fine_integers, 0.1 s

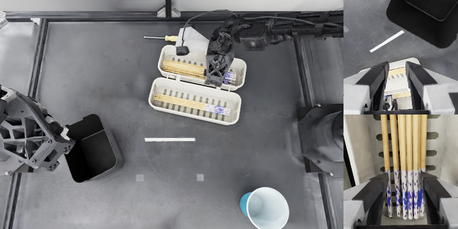R 209 -132 30, 0 1 -100, 97 -23 0, 33. L -49 179 287, -4 -26 -96, 61 76 -24, 17. Camera -123 -4 691, 28 0 -96, 0 -100 0
20904,-13166,2999,-24594,-19443,-79,3349,-4897,17929,28747,9906,29067,-4118,1736

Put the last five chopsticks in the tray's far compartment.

20770,-13269,5250,-24591,-19440,-183,3270,-4906,17916,28770,9916,29073,-4139,1730
